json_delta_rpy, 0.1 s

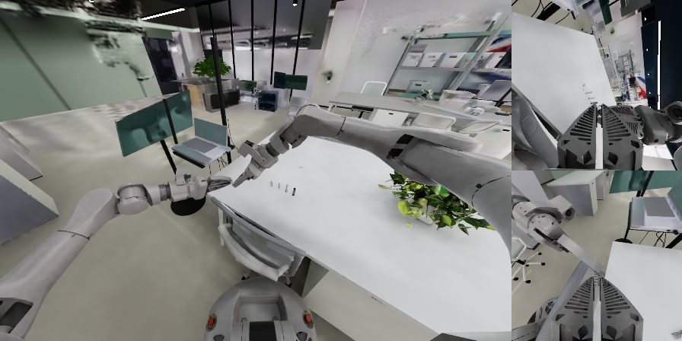R 529 103 214, 12 61 -79, 94 -32 -10, 13. L 541 139 219, 55 -78 -32, -3 -39 92, 11. Base. Camera 53 25 667, 78 -2 -62, -2 -100 0

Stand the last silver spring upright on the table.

{"right": {"position": {"x": 8.6, "y": 1.4, "z": 4.6}, "rotation": {"roll": 4.5, "pitch": -2.3, "yaw": -2.6}, "grip": 0.00}, "left": {"position": {"x": 9.7, "y": 0.2, "z": 7.8}, "rotation": {"roll": 4.8, "pitch": -2.4, "yaw": -2.5}, "grip": 0.04}}
